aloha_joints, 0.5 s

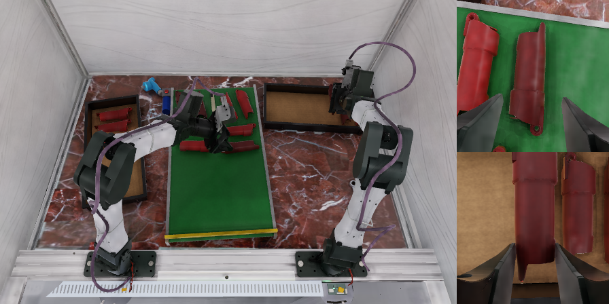R joints -11 116 84 -10 -5 -4, 528 -398 82, 74 -7 -67, -9 -100 1, 36. L joints -28 109 71 -4 44 31, 367 -8 104, 14 -87 -48, -99 -17 2, 53. Camera -182 6 952, 51 -1 -86, 0 -100 1
[-0.497, 1.904, 1.247, -0.077, 0.772, 0.537, 0.59, -0.196, 2.033, 1.471, -0.177, -0.079, -0.073, 0.40]

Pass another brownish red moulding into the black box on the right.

[-0.489, 1.978, 1.177, 0.071, 0.773, 0.536, 0.59, -0.199, 2.107, 1.409, -0.073, -0.085, -0.071, 0.18]
